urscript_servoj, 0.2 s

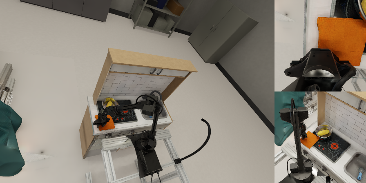R joints 50 22 31 2 36 42, 183 221 79, 0 0 -100, 11 -99 0, 29. Camera -204 498 916, 52 -52 -68, -31 -86 41
servoj([0.8725, 0.3890, 0.5470, 0.0295, 0.6264, 0.7349])
rq_move(123)

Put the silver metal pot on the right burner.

servoj([0.8309, 0.3330, 0.5678, 0.0399, 0.6525, 0.7382])
rq_move(120)
